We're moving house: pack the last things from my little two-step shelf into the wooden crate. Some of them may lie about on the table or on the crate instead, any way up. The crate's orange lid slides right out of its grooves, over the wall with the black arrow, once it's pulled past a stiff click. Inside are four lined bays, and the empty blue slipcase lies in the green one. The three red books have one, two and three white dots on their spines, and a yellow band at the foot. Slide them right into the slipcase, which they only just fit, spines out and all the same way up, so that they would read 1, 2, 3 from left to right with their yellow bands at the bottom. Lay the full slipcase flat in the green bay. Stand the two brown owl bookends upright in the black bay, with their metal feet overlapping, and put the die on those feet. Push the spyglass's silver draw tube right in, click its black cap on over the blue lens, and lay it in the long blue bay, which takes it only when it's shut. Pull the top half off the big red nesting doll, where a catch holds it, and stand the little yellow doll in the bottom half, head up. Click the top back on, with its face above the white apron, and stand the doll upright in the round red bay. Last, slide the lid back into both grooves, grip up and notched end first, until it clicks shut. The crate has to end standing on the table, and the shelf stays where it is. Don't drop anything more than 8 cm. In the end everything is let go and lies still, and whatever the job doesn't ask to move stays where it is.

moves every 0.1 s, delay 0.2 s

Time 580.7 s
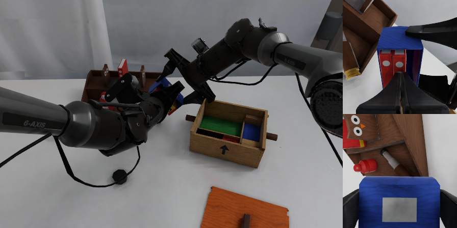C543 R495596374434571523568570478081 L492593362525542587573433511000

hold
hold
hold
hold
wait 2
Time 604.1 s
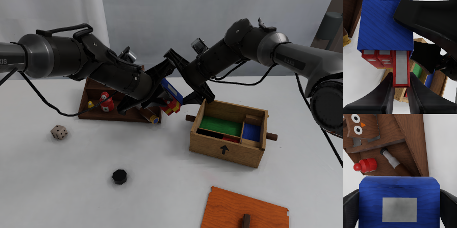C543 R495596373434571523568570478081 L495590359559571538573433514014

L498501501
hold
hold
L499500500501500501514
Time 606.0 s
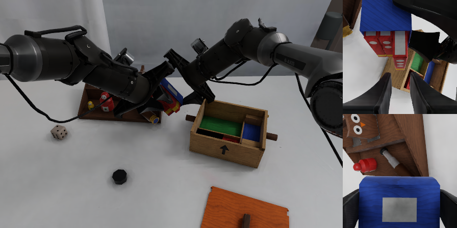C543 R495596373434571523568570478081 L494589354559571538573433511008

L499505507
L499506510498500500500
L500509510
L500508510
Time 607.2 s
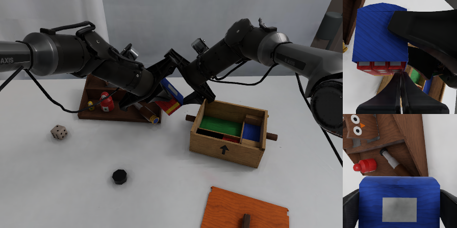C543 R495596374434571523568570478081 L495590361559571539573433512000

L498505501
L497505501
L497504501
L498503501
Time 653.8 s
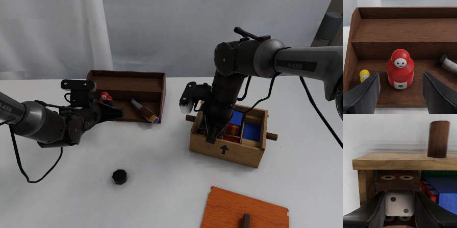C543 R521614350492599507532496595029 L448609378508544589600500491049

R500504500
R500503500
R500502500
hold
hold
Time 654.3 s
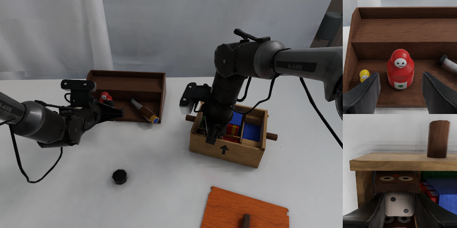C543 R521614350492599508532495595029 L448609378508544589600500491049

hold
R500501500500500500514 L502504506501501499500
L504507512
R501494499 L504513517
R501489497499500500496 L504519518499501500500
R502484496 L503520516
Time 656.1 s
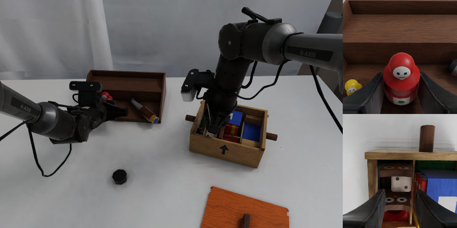C543 R522604350491599508532495595032 L449615385508544590600499491037

L501502501
L500502501
hold
hold
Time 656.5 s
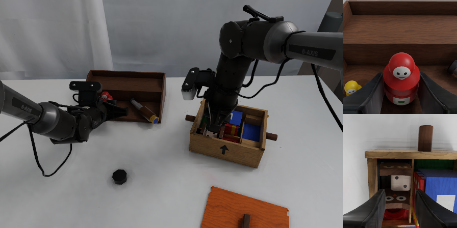C543 R522604350491599508532495595032 L449615386508543590600499491037

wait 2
L501490499
L501479498
L511476489499507501490
L521473480500513502490
L537483465501523501490
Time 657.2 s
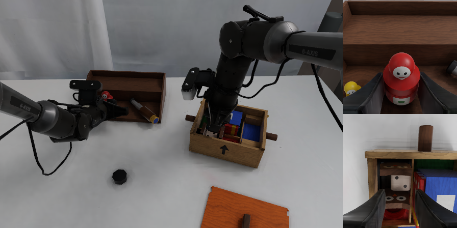C543 R522604350491599508532495595032 L449613385509545589600499491037

L549494453500530501490
L558500445501535501490
L563499442502538500490
R494495492500495504510 L565496441502538499490
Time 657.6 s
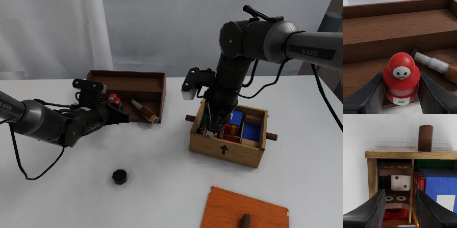C543 R522604350491599508532495595032 L459611374529547584595500467037

R489488484500489509510 L565495440502539499490
R482484474499482514506 L564496439502539499490
R477483470499478517500 L563497439502539499490
R474491469500477519500 L562497439501538498490
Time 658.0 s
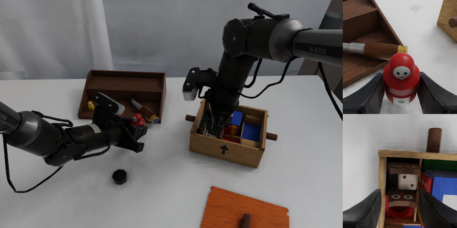C543 R520601345484599505523499597041 L481613354564547561569500428037

R474498469501477520500 L560499439500537499490
R476507472501479518500 L553502446500532499490
R479512475501481516500 L546504452500529499490
R482513481501485514500 L531508468501519498490
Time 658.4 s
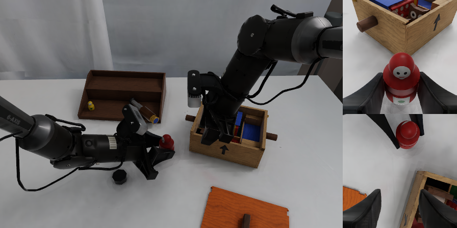C543 R512599333463593496498503600041 L499614335583547531535500406037

R485512484501487512500 L519512481501511498490
R490508492501493508500 L509512491501505498490
R495505497501497504500 L506511496501503499490
R498504501 L505504498
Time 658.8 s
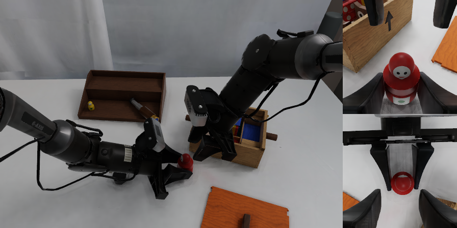C543 R508602327453587490482502598041 L506618328587547517520498402037

R499504501 L503503498
R500504501 L502503498
R500504501 L502503498
R500503501 L502503498
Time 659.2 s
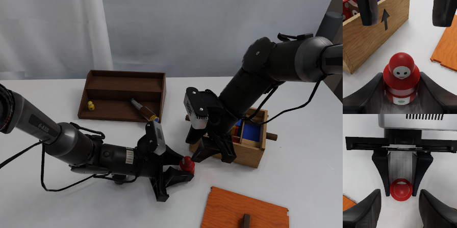C543 R507602327451587490481500598041 L507619328588545516518499402037

R500503501 L502503498
R500503500 L502503498
R500502500 L501503498
L501503498
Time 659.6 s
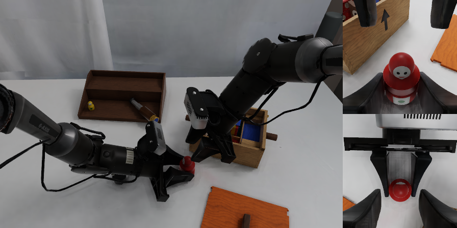C543 R507602328450586491481500598041 L507619328588545516518499402037

L500503498
L500502498
L500502498
L500502498
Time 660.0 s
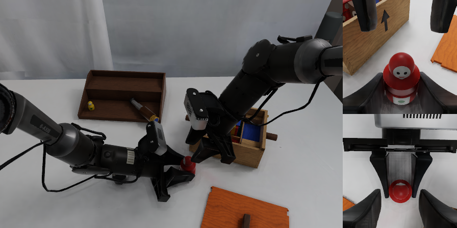C543 R507603328451586490481500598041 L507619328588545516518499402037

L500502498
L499502498
L499502499
L500502499
L500502499
L499502499
L499502499
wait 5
R498507500501498498500
R496514501502497496500
R493519500501497497500
R490520499501499499500
R489518498
R490517498
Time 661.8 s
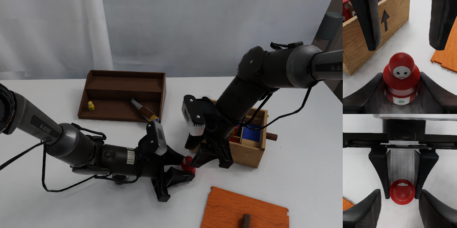C543 R507607327453587489480502598041 L507619328588545516518499402037

R493511497
R496506496499499500500
R497503497
R497502497
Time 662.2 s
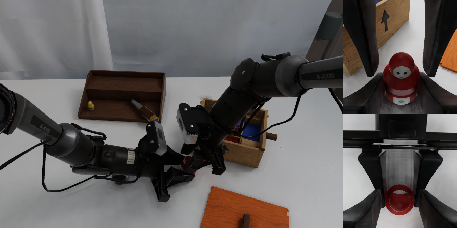C543 R504612327453588490481501598041 L507619328588545516518499402037

R499500498
R500498500
R500498500501500500460
R500498500501500500460
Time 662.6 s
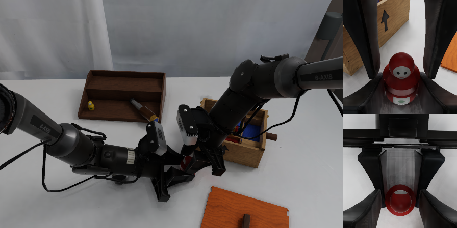C543 R504612327453588490481501598041 L507619328588545516518499402037

R499499499500499500474
R500502499500499500480
R500501499500499500480
R500500499500499500480
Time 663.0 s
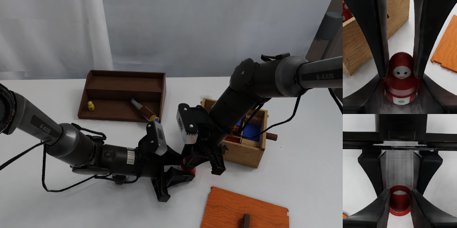C543 R504612327452587490481501598022 L507619328588544516518499402037

hold
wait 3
R500495499
R500489499
R500484499
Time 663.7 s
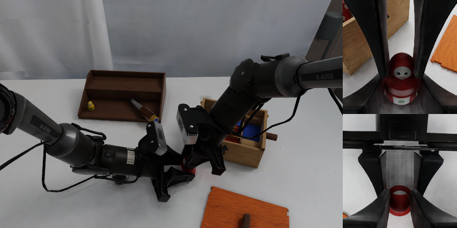C543 R504612327452587490480501598022 L507619328588544516518500402037

R500479500
R499475500
R498471501501501501490 L498501501
R498477501 L498500502
R499486501 L498500502
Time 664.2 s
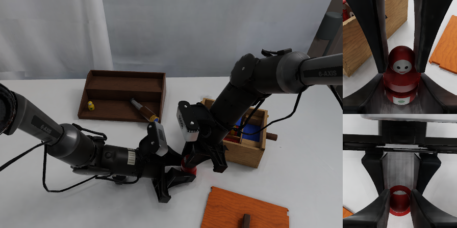C543 R505608327453588489480502598022 L508619327588544515518499402037

R500492501 L498501501
R500493502 L498501501
R500493502
R500493502
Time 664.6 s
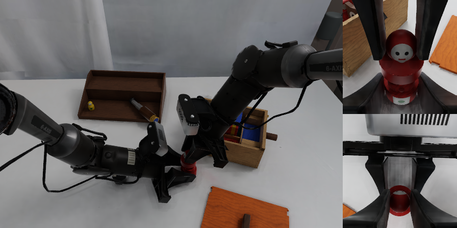C543 R504606327453587489480502598022 L508619327588544515518499402037

R500493502
R500495501
R500498500
hold
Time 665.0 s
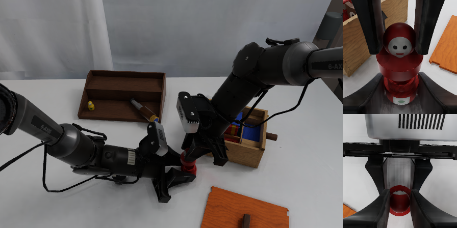C543 R504604327453587490481501598022 L508619327588544515518499402037

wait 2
R500488500 L500500500500500500514
R500476499 L500500500500500500510
R500470499 L491491499500500500508
R500471499 L486472501502501497500
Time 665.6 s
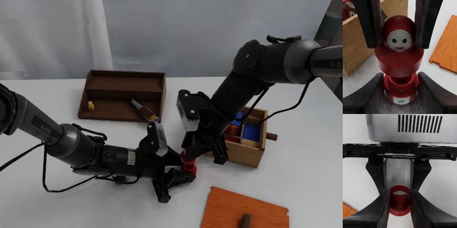C543 R504602327453587490481501598022 L507620326588546515518499402042

R500483499 L478465506503498498500
R501493499 L476459513505495499500
L473453532510487503500
L469452546513480507500
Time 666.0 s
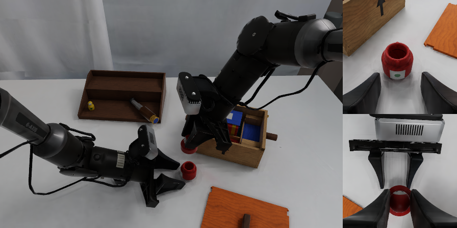C543 R504594327452587490481500598022 L500619325585550515519498402047

L463454558514475509500
L459455564513471509500
L456459567511469507482
L455459569511468506482
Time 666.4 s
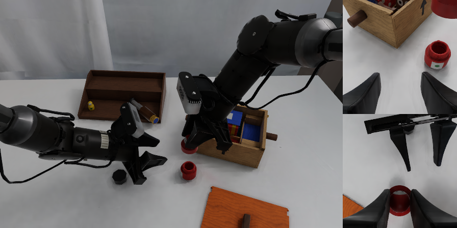C543 R504594327453587490481501598022 L488611337573558536537512408047

L452461568508468505490
L449462565507467504500
L444464559504467503500
L440466553502467503500
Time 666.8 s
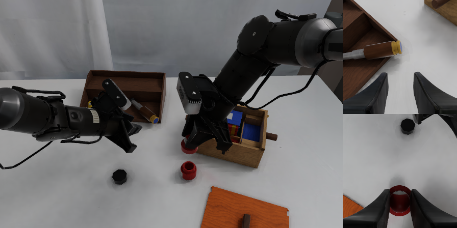C543 R504594327453587490481501598022 L469606359542565563567525430029

L436470545498466502500
L434474538495466501500
L439478528490468498500
L446480521487470495500
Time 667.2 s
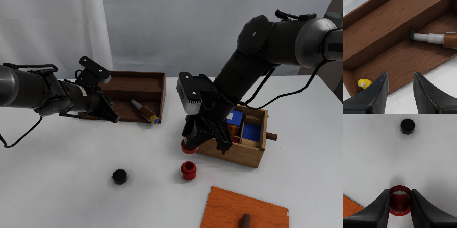C543 R504594327453587490481501598022 L447602373509570570586530459029

L465483515484474490500
L480485512482478487500
L498492513483484485500
L510499515485489484500
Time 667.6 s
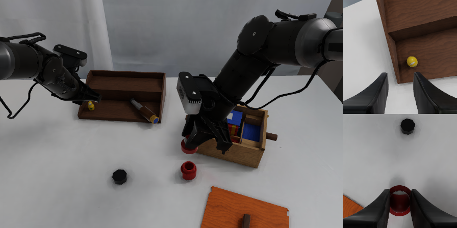C543 R504594327453587490481501598022 L431602377492585552597520483029

L516503515490493486500
L517503515493495488500
L513494514499497492500
L509486513503499494500
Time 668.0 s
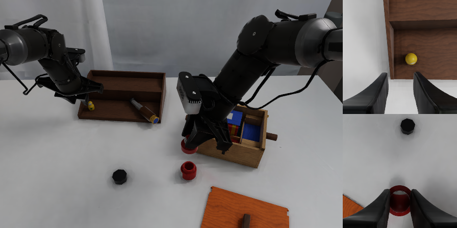C543 R504594327453587490481501598022 L433608378497594534599506492029

L505480512506499496500
L504478513507500497500
L504478513508500497500
L504479513508500497500
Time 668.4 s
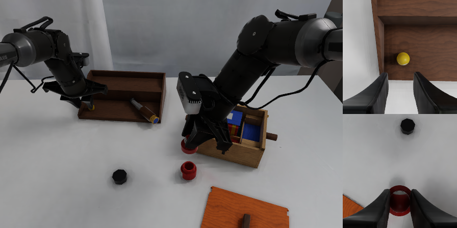C543 R504594327453587490481501598022 L435611378500596528600502493029

L503482512507500498500
L502483510506500499500
L501487507505500499500
L500493504
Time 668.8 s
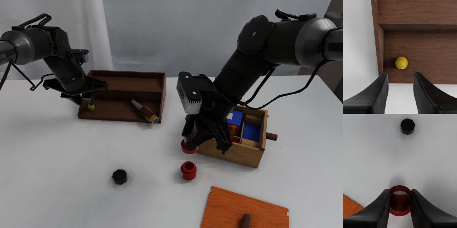C543 R504594327453587490481501598022 L435608380502595531600500493029

hold
L500502499
L500503498
L500503498
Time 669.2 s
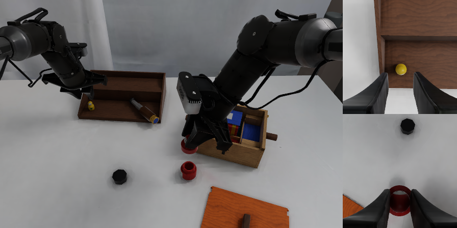C543 R504594327453587490481501598022 L435605382503594535600500493029

L500502498
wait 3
L502505505501500501500
L504510510502501501500
L503517511
L502523511
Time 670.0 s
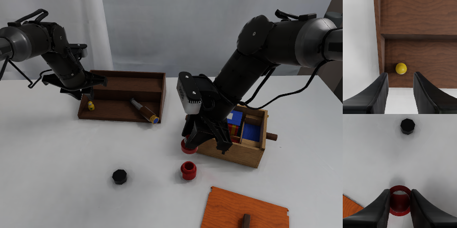C543 R504594327453587490481501598022 L435606382503593536600500493029

L502524508
L501522508
L501514506
L501508504
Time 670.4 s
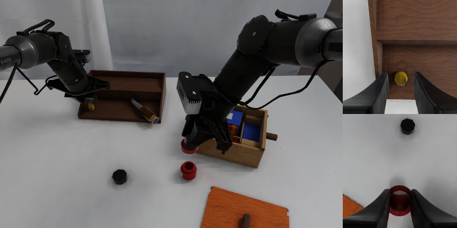C543 R504594327453587490481501598022 L436612384503593536600500493029

L501504503
L501503503
L500504500499500501500
L500505498498500500500
